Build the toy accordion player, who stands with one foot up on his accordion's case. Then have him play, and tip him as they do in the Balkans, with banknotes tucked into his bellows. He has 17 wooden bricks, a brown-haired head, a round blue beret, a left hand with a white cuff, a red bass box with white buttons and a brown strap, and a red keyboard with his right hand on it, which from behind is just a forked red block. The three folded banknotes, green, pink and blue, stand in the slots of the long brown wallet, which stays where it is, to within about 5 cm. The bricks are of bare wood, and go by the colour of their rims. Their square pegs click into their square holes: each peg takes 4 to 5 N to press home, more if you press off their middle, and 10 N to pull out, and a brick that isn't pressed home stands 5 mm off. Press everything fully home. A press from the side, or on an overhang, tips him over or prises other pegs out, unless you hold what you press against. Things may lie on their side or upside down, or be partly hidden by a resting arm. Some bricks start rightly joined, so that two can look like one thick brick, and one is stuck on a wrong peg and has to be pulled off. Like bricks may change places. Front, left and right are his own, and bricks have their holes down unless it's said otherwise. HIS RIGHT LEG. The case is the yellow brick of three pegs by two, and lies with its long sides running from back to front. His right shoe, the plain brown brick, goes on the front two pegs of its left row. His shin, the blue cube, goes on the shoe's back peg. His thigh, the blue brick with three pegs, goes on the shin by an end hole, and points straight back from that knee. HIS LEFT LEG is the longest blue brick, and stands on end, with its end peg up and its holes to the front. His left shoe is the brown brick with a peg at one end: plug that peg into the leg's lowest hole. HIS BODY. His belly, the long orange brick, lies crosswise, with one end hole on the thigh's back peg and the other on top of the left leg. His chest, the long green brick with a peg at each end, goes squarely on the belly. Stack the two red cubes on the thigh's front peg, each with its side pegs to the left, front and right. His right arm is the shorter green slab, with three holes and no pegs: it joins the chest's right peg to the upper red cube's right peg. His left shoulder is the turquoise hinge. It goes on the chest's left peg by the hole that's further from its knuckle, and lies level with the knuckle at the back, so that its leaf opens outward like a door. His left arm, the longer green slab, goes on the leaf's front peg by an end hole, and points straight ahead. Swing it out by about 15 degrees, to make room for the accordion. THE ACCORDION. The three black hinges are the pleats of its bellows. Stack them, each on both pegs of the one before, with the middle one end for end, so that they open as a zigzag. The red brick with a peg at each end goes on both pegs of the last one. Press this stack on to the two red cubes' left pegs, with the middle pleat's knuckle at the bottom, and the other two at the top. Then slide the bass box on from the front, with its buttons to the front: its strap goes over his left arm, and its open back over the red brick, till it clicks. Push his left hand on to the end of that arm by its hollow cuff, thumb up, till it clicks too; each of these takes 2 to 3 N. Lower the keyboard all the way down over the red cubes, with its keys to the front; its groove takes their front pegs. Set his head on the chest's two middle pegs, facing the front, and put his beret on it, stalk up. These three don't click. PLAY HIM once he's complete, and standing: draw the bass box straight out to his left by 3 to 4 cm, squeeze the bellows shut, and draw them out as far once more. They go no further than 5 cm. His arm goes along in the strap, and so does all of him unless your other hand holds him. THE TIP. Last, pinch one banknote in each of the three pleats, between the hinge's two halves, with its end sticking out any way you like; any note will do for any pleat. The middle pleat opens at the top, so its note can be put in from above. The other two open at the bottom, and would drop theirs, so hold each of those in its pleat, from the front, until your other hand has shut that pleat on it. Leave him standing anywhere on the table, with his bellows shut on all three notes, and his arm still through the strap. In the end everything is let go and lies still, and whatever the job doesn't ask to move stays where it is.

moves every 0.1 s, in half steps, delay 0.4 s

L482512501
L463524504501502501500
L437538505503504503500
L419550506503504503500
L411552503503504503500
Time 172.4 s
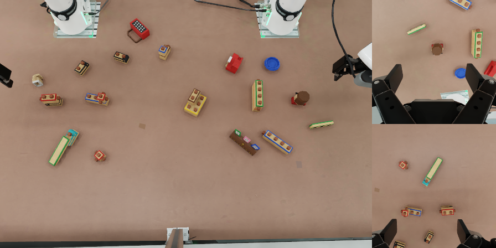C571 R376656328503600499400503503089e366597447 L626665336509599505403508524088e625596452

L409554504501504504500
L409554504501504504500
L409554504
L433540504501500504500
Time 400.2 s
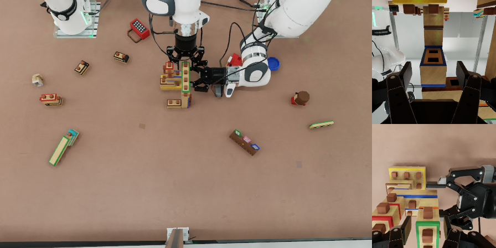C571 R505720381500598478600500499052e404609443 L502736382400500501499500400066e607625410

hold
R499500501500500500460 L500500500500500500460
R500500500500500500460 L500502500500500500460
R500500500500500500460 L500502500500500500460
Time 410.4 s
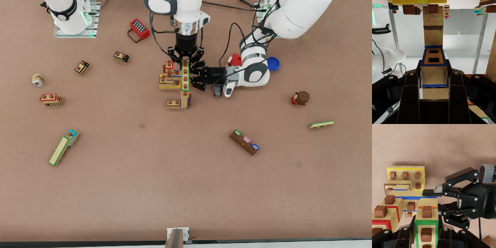C571 R505721382498597475600502499032e404610443 L501736383400497500500499400032e607626409

L506528497502500493490
L506528497502500493490
L506528497502500493490
R503500497496502496520 L506524497502500493514
R503500497496502496520 L506520497502500493514
R503500497496502496520 L506520497502500493514
R500500497496500498512 L506520497502500493511
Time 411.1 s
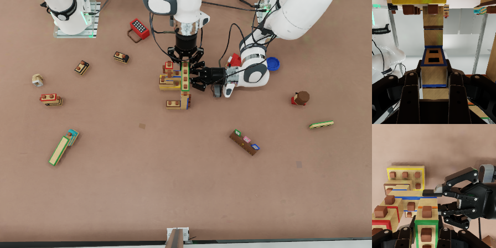C571 R505722382498597475600502499032e405610443 L501736382400497500500499400032e607627409

R494498497 L510522499502500493500
R493496498 L510522499503500492500
R493496498 L510518499502500493500
R494496500 L510516499503500494500
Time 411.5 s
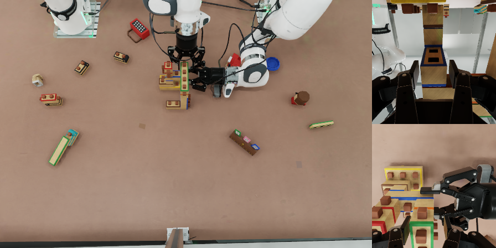C571 R506722382499597475600500499052e405610443 L500735382400497500500499400046e607627408

R494490500 L516512499
R494484503 L523512501
R496474504 L534510499
R495464507 L544510501
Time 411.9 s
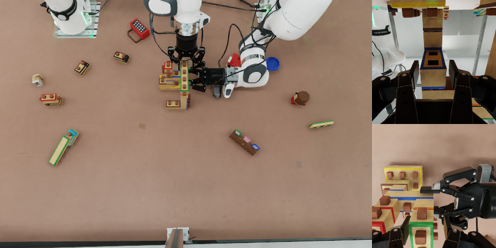C571 R506722382499597475600501499052e405610443 L500737382400498500500499400046e607627408

R494454508 L554510503
R491450508 L556508508
R488452508 L556504511
R487460506 L546500512
R485464508 L543496515
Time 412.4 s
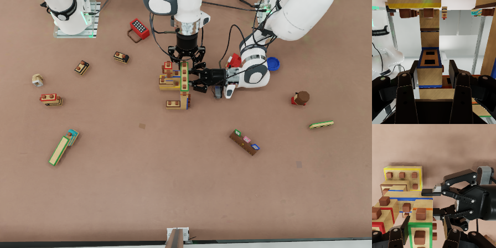C571 R506721382500597474600500500052e404609444 L502737381400498499501499400046e608627408

R485466508 L542494513
R485466508 L543494515
R485464508 L546492515
R485464508 L546490515
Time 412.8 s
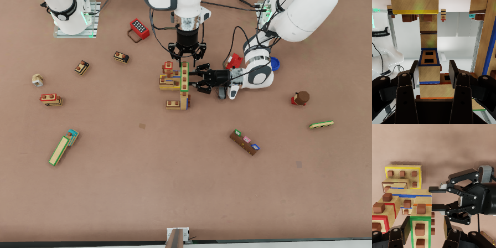C571 R507717383501596473600499500052e403608445 L506738380400499499501500400046e610627407

R487468506 L539490516
R487474506 L535490517
R487478506 L529488520
R487480506 L527488518
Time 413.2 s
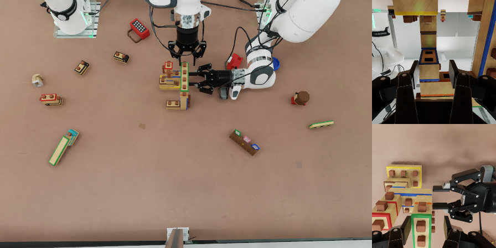C571 R507715383501596473600499500052e402608445 L509739380400499499501500400046e611627407

R488480505 L527488518
R488480505 L527488518
R490482504 L527488518
R493484504 L527488518
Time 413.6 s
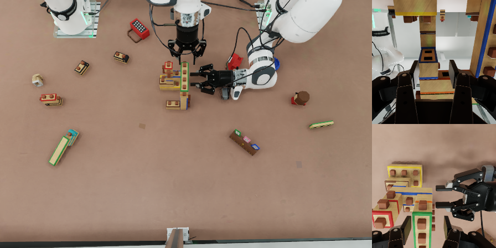C571 R507714383501596473600499500052e402607446 L509739380400499498502500400046e611627407

R493486504 L525488515
R493488504 L518490511
R493488504 L508492506
R493488504 L501496501
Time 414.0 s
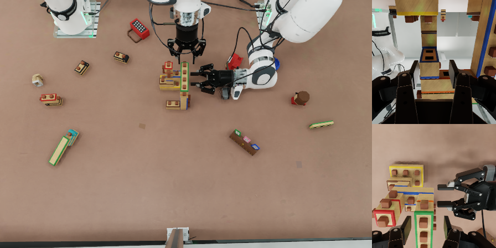C571 R506714384500596473600500500052e402607446 L511739381400499499501500400046e612627408

R493488504
R493488504 L496502498
R494488503 L496504498
R497490503 L496504498
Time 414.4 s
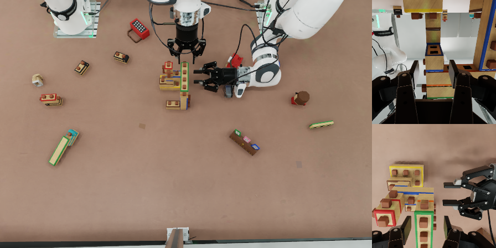C571 R506714384500596473600500500052e402607446 L513737382400500500500499400046e612624409

R499494501 L496504498
R500500503 L496504498
L496504498
R500504500 L496504498
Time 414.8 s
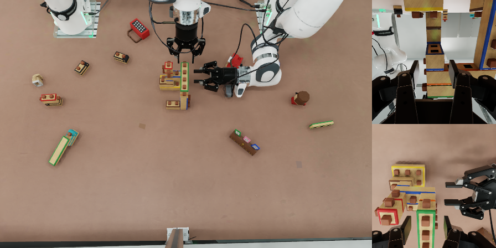C571 R505712384499596473600501499052e401607446 L513737382400500500500499400046e612624409

R500504500 L496504498
R501504501 L496504498
R501504501 L496504498
R501504501 L496504498
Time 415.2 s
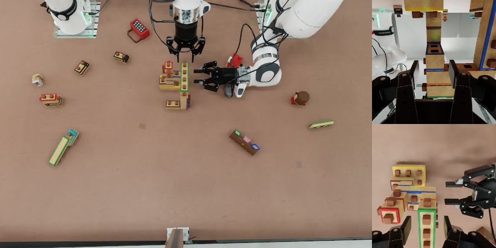C571 R505711384499596473600501499052e401606446 L513737382400500500500500400046e612624409

R501504501 L496504498
R498484504501502499500 L510490496
R495464510501504499500 L526476496
R474444510500520497500 L560456486499500490500
R453430508500534494500 L592436476499498482500
R443440503500540494500 L610432473500496473500
R441456500500538494500 L616436476500496465500
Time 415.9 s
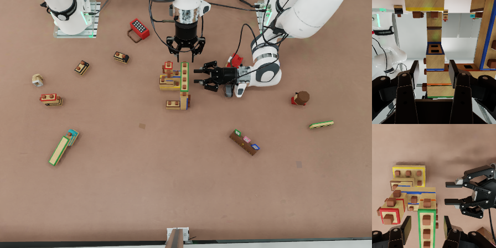C571 R505711385499596474600500498052e400606447 L514737383400500501499501400046e613623411

R439474498500536494500 L610444481500496462500
R453492499499526496500 L578460494500496470500
R450498499499528496500 L575470491499496469500
R448498499500530494500 L578480488500496467500
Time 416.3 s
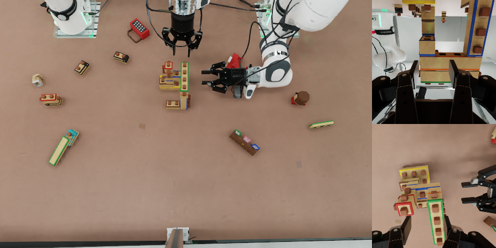C571 R500700385497597475598498481052e396603450 L525731377400508501499502400046e617616417

R443496497500534494500 L586486482500496465500
R438492494500536494500 L593484472500494462500
R435490494500538494500 L599484469501494459500
R439492496500536494500 L589484473500494462500
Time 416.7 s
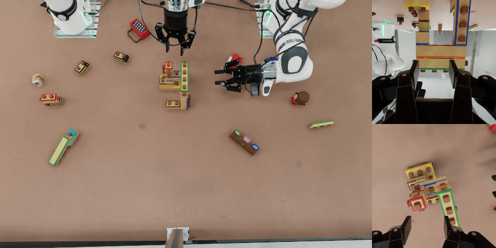C571 R494698385495597475594496467052e392601452 L537726374403524501500502400046e620606430

R438494494500538494500 L589486473500494462500
R437494495500538494500 L591490472500494462500
R441496494500536494500 L583492473500494465500
R439496496499536493500 L587492467500494465500
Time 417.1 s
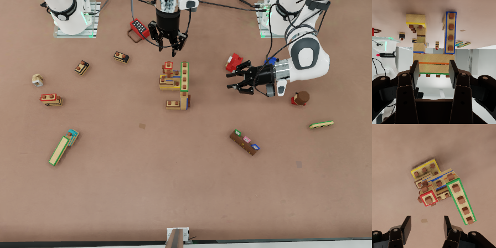C571 R486697383493597477586495450052e388599453 L550725369409542501501504400046e621601438

R438496494499538493500 L588494463499494463500
R442496496499536493500 L581494462499494466500
R439496496500538494500 L583494460499494466500
R438496494500538494500 L586494457499494463500
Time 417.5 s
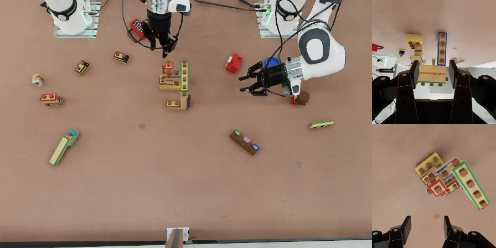C571 R479695382491597479575493435052e385598455 L562725365419559501503505400046e623599445

R442496496500536494500 L580494460499494466500
R441496494499536493500 L581494459499494466500
R438496494499538493500 L584494459500496465500
R442496496499536493500 L578496461500496467500
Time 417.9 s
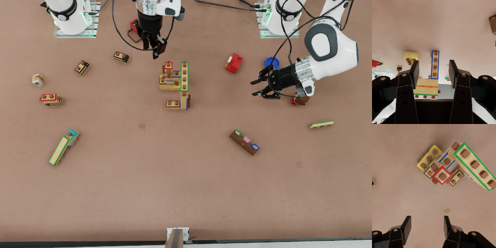C571 R472694381489598481562492422052e381597457 L575726360432573501505506400046e623598448

R439496496499538493500 L581494459499496466500
R439494496499540493500 L584498456499496466500
R443496497500536494500 L579500459500496467500
R442496496500536494500 L580502457500496467500
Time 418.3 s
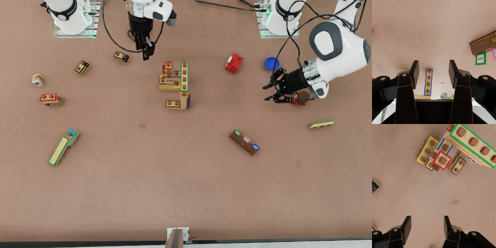C571 R464693379488598484546491412052e378596458 L587727355447585501508506400046e624598448

R441496494499538493500 L583508455500496465500
R444496494499536493500 L577512454500496467500
R442496496499538493500 L579518450500496467500
R442494496499540493500 L582522447502496466500
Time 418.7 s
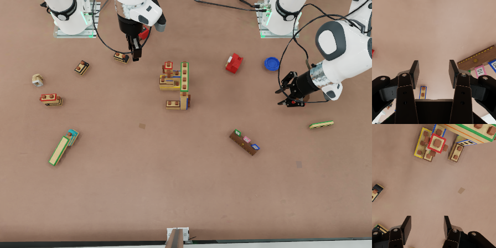C571 R457692378487598486529490405052e374595460 L600726350464593501510505401046e625598448

R445496496499536493500 L578524449502496469500
R445496496499536493500 L576528447502498469500
R442496496499538493500 L579532447503498468500
R443496497499538493500 L576532450503498468500
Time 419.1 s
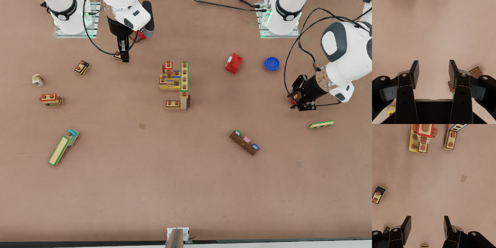C571 R449691376487599489510490401052e371595462 L612727346482598501512503401046e625598446

R445496496499536493500 L573540450503498468500
R445496496499536493500 L572546451503498468500
R445496496499536493500 L572552454503498468500
R459498499500528494500 L547542463502500479500
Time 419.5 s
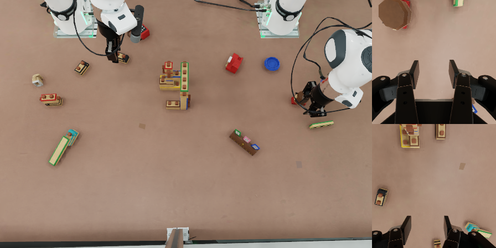C571 R442690375488599491492490401052e368595464 L626730340500600502514502401046e626600440

R453496499500532494500 L544550465502500482500
R446496497499538493500 L547560466501500480500
R453496496499534493500 L541552471501500483500
R444496494499538493500 L530558476501500489500
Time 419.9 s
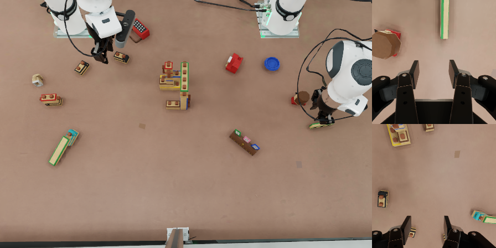C571 R435689374489599493475491404052e366594466 L637735336516599504516501401046e626604433

R435494494500544492500 L519560480
R428494492499550490500 L515558484
R423492492499554490500 L512554486
R421492493499556490500 L508538488
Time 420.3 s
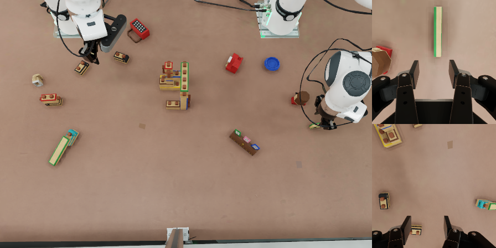C571 R429688372490599496459492409052e364594468 L643742333524597505517501401046e626607426

R422492495499556490500 L504522486
R424492493499556490500 L501512486
R430492494498552491500 L499506487
R446496497499538493500 L501506489
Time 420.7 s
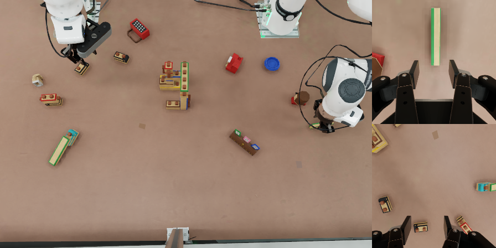C571 R419686370492600499437494423052e361594470 L646749333525597506517501401046e626610422

R456498499499534493500 L499506490
R462500500500532494500 L499506490
R463500498499530496500 L499506490
R465500500499526496500 L499506490
